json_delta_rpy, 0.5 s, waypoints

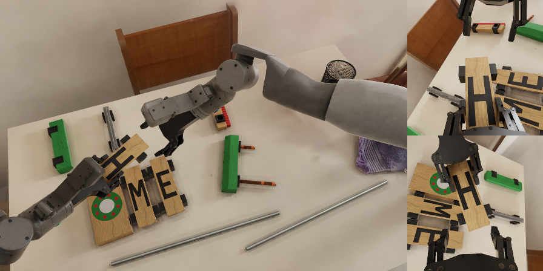R 513 6 192, 12 72 -68, 92 18 35, 66. L 499 116 147, 58 -68 -46, -82 -45 -35, 46. Camera 121 20 811, 50 -18 -85, -33 -94 0

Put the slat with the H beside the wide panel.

{"right": {"position": {"x": -9.3, "y": -71.5, "z": -9.5}, "rotation": {"roll": 1.2, "pitch": 8.5, "yaw": -31.6}, "grip": 0.90}, "left": {"position": {"x": -27.4, "y": 62.6, "z": -32.0}, "rotation": {"roll": -6.8, "pitch": 7.7, "yaw": 28.7}, "grip": 0.00}}
